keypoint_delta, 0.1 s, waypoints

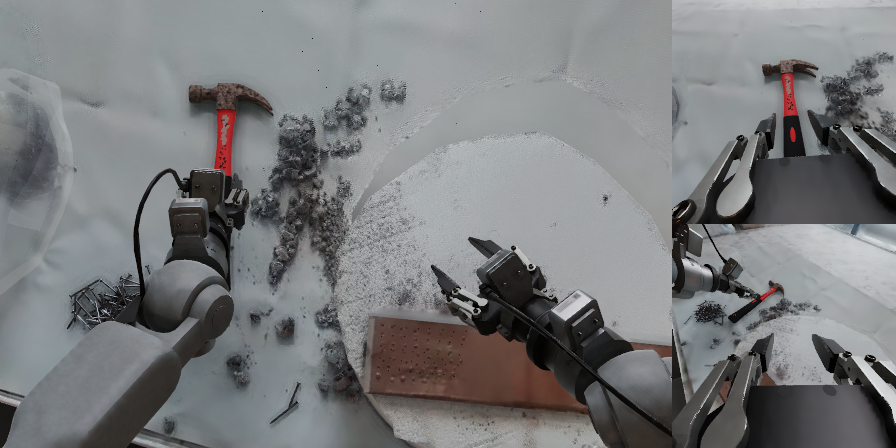R 139 1057 265, -46 64 62, 79 -3 62, 55. L -164 1236 422, 1 70 71, 100 0 -1, 45. Camera 1288, 0 96 28, 100 0 0

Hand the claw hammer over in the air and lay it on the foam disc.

R500500500500500500500500500 L500502500504501500495501501
